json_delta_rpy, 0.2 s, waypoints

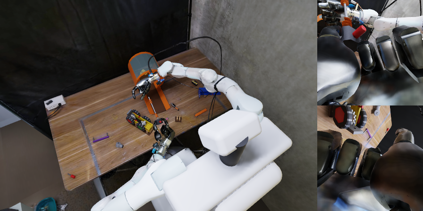R 572 78 231, -63 75 -19, -74 -52 42, 47, tips 32 -129 246, 34 -187 246, 32 -137 143, 51 -142 133, 63 -143 118. L 356 48 227, 93 -5 35, -7 -100 2, 34, tips -43 144 235, -43 188 235, -17 148 143, 1 156 132, 19 160 122. Camera -127 333 1249, 48 -28 -83, -50 -86 0

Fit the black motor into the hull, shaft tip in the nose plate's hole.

{"right": {"position": {"x": 4.9, "y": 11.7, "z": -5.5}, "rotation": {"roll": -0.3, "pitch": 2.6, "yaw": -1.0}, "grip": 0.53, "thumb": {"thumb_x": 0.1, "thumb_y": -0.3, "thumb_z": -0.1}, "index": {"index_x": 0.1, "index_y": 0.3, "index_z": -0.1}}, "left": {"position": {"x": 0.5, "y": 5.8, "z": -15.8}, "rotation": {"roll": -1.2, "pitch": 9.3, "yaw": 6.9}, "grip": 0.00, "little": {"little_x": 0.0, "little_y": 0.1, "little_z": -0.1}}}
